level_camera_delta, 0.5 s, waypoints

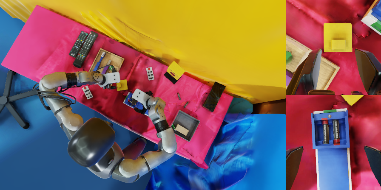R -16 1046 111, -49 86 17, 52 13 84, 81. L -146 1065 211, 49 87 3, 11 -2 -99, 44. Camera 1131, 0 99 14, 100 0 0

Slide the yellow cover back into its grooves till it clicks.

R575524450519496506501 L500500500500500500501
